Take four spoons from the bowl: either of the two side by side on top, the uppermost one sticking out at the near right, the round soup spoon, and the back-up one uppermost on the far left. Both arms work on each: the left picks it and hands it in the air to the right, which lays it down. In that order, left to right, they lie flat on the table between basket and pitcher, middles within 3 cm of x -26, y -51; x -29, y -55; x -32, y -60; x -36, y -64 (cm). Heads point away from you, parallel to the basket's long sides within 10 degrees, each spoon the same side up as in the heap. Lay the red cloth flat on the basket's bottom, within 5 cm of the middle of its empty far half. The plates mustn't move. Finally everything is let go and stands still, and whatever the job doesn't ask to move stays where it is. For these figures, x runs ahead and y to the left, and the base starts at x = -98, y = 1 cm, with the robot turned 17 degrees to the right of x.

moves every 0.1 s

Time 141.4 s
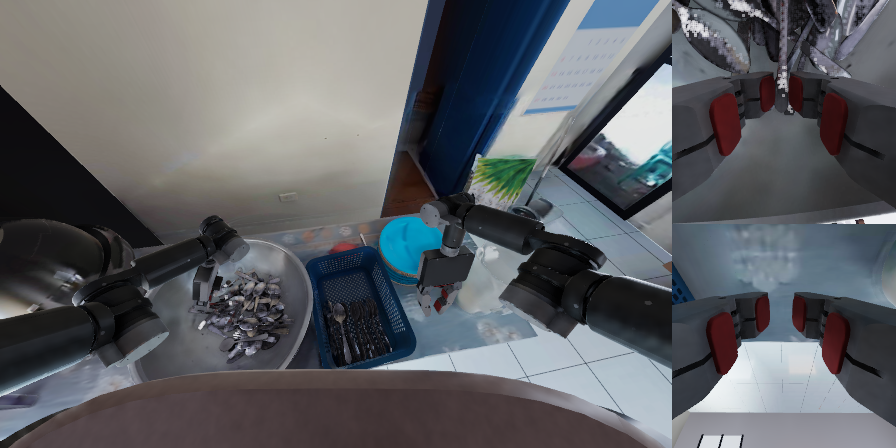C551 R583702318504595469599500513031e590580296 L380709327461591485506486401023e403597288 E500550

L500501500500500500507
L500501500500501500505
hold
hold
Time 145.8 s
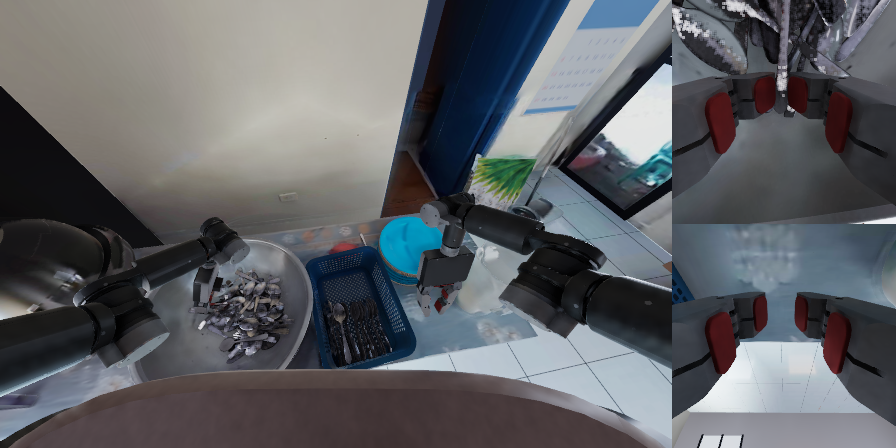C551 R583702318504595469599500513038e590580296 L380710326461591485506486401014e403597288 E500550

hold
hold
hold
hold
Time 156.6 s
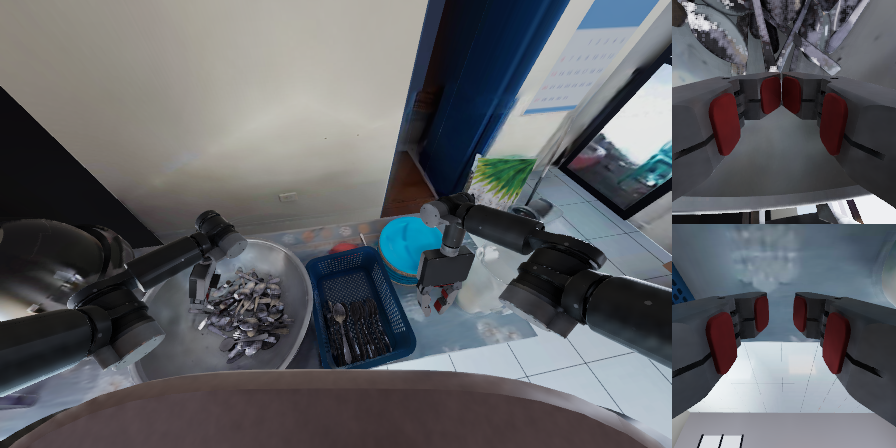C551 R583702318504595469599500513034e590580296 L380704326461591485506486401009e401598287 E500550

hold
hold
hold
hold
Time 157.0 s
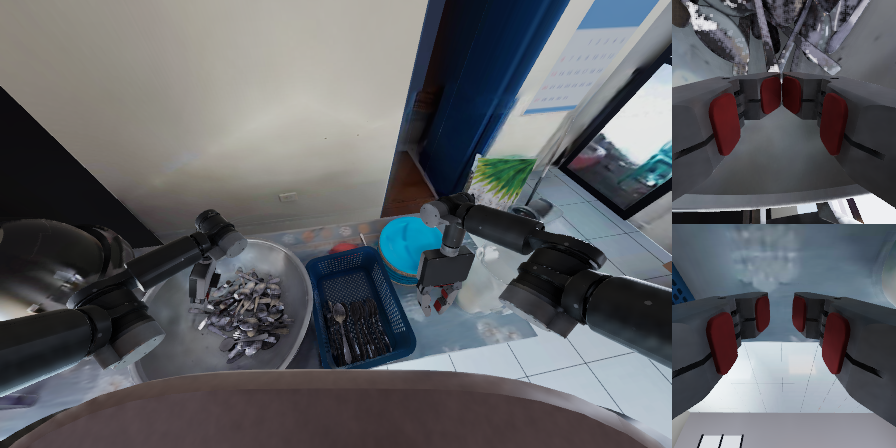C551 R583702318504595469599500513031e590580296 L380703326461591485506486401009e401598287 E500550

hold
hold
hold
hold
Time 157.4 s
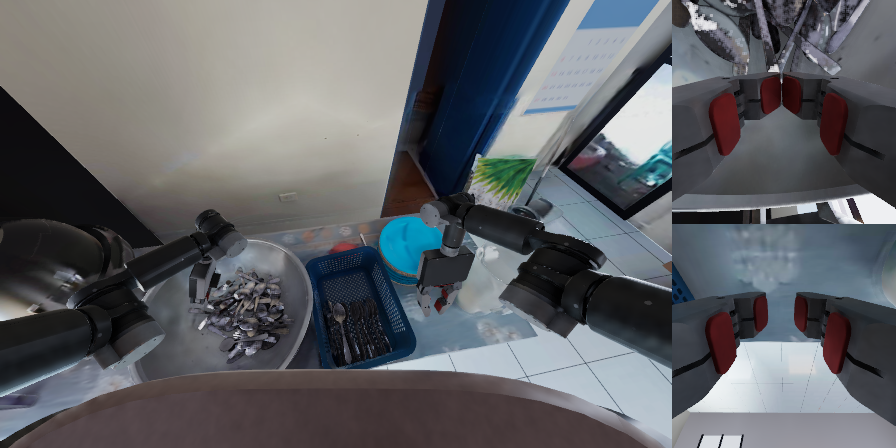C551 R583702318504595469599500513037e590580296 L380703326461591485506486401009e401598287 E500550

hold
hold
hold
hold
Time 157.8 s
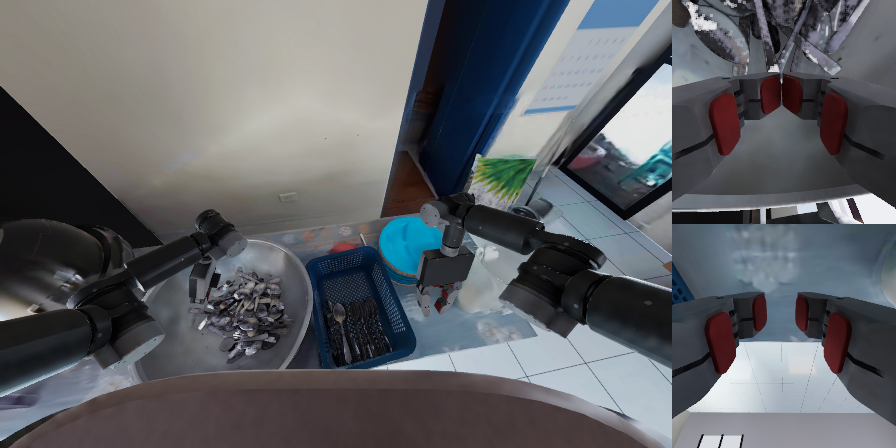C551 R583702318504595469599500513038e590580296 L380703326461591485506486401009e401598287 E500550

hold
hold
hold
hold
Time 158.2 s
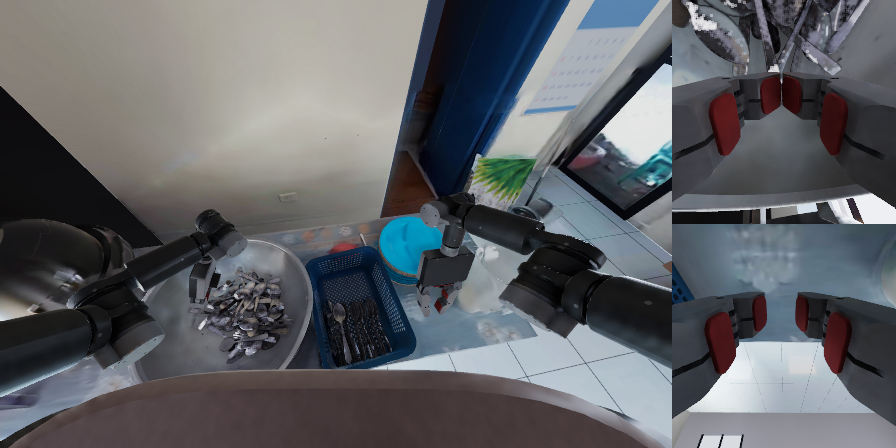C551 R583702318504595469599500513037e590580296 L380703326461591485506486401009e401598287 E500550

hold
hold
hold
hold
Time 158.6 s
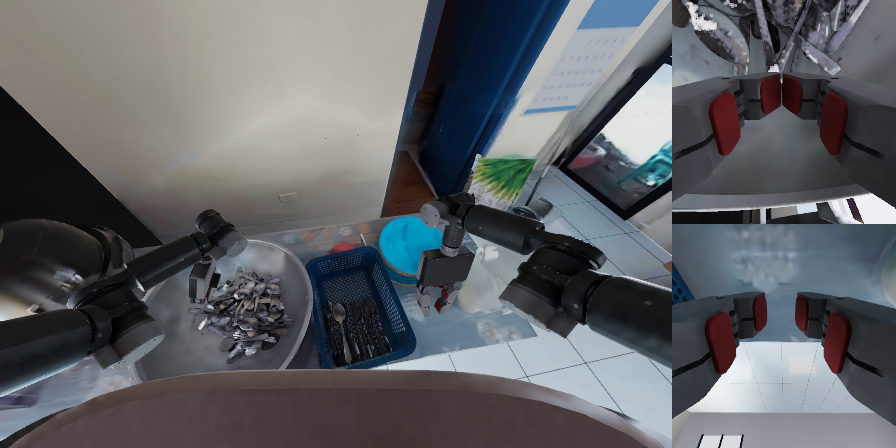C551 R583702318504595469599500513038e590580296 L380703326461591485506486401009e401598287 E500550

hold
hold
hold
hold
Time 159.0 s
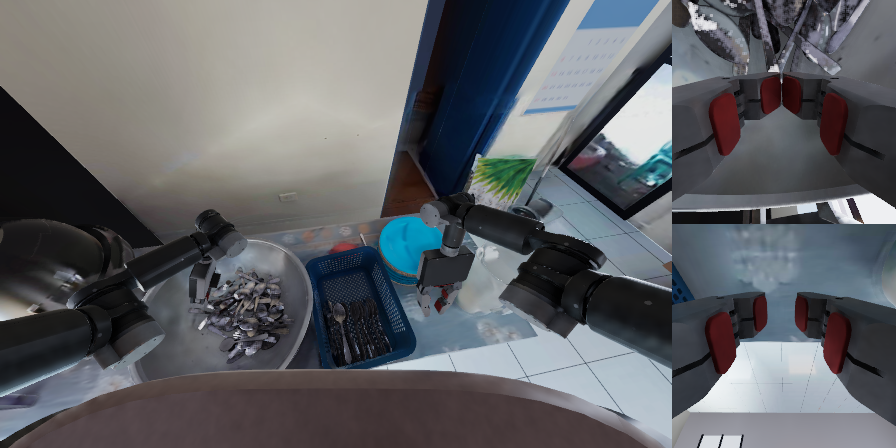C551 R583702318504595469599500513037e590580296 L380703326461591485506486401009e401598287 E500550

hold
hold
hold
hold
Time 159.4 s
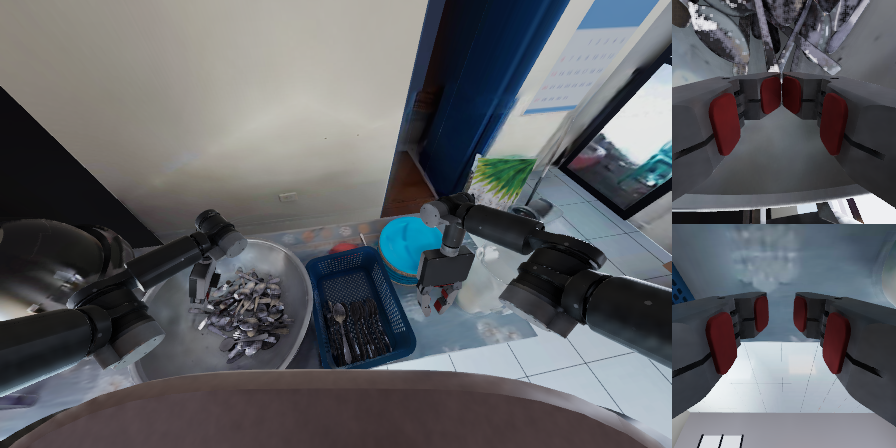C551 R583702318504595469599500513033e590580296 L380703326461591485506486401009e401598287 E500550

hold
hold
hold
hold
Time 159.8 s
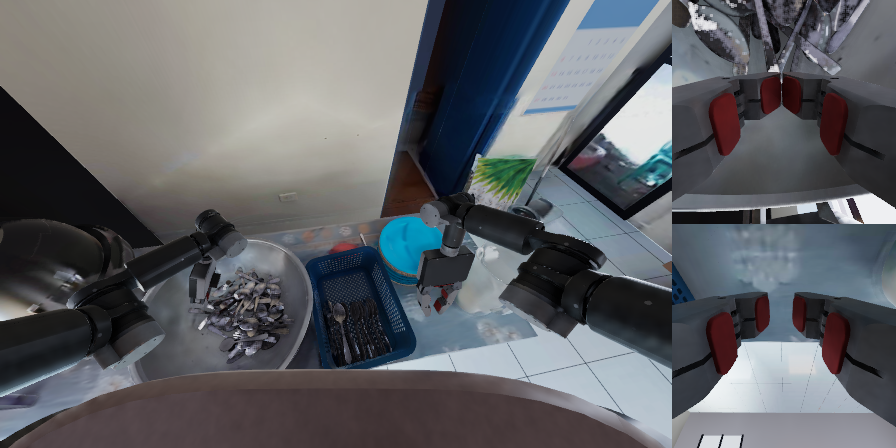C551 R583702318504595469599500513032e590580296 L380703326461591485506486401009e401598287 E500550

hold
hold
hold
hold
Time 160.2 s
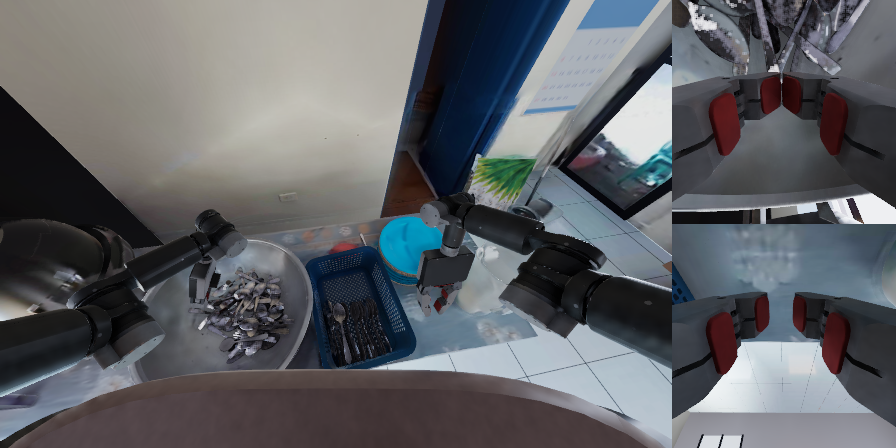C551 R583702318504595469599500513032e590580296 L380703326461591485506486401009e401598287 E500550

hold
hold
hold
hold
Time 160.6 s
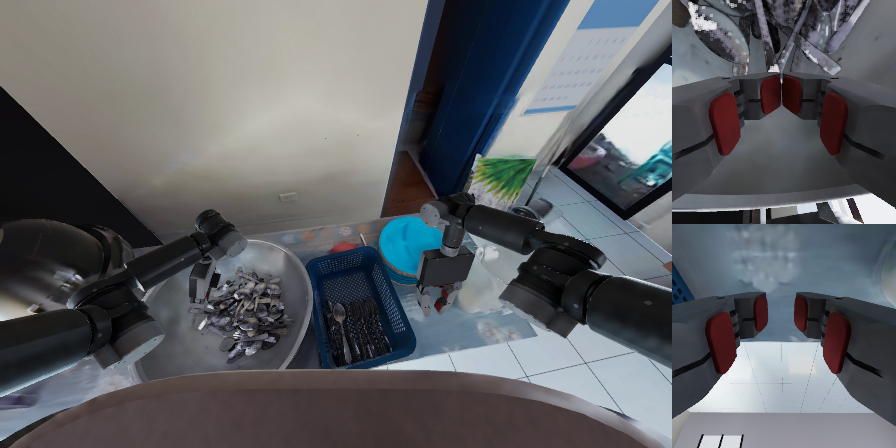C551 R583702318504595469599500513037e590580296 L380703326461591485506486401009e401598287 E500550

hold
hold
hold
hold
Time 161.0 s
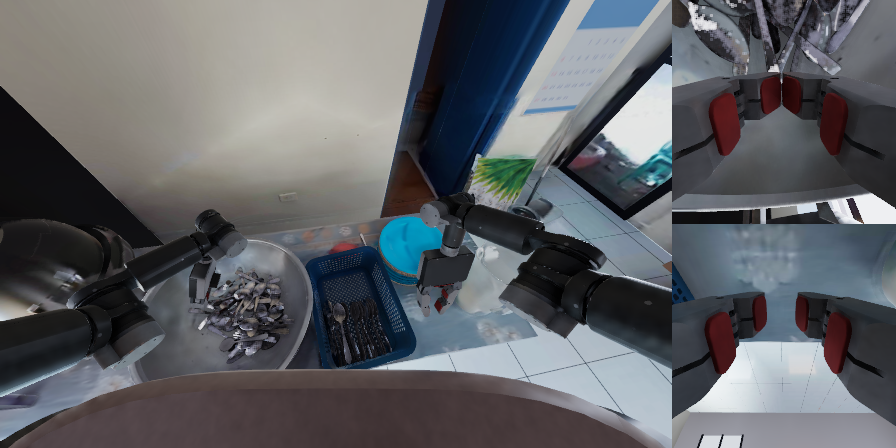C551 R583702318504595469599500513038e590580296 L380703326461591485506486401009e401598287 E500550

hold
hold
hold
hold
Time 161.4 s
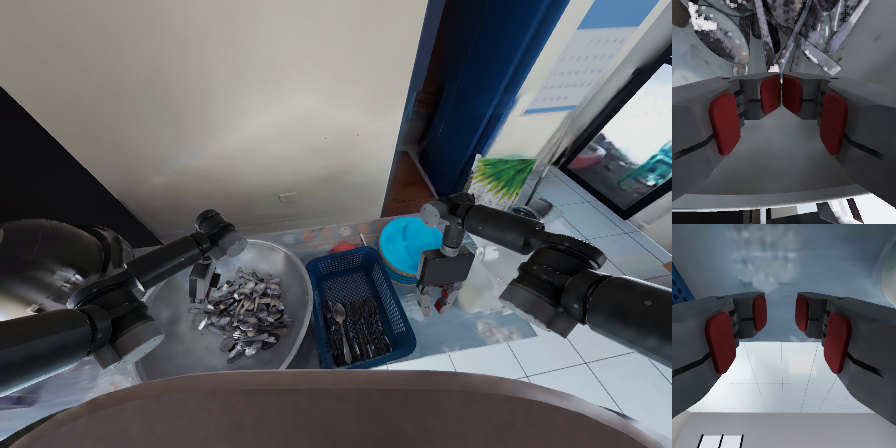C551 R583702318504595469599500513038e590580296 L380703326461591485506486401009e400598287 E500550

hold
L504488501502498497540
L509476502504496494540
L513479503505495491526
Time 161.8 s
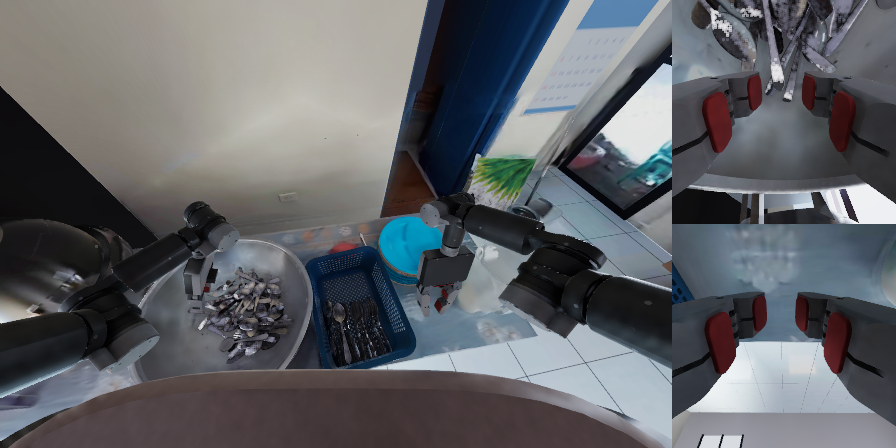C551 R583702318504595469599500513038e590580296 L383696328467594487509490401053e396600285 E500550

L515482504506494489513
L516484505507493488500
L517485504507493487500
L518485504507493487500
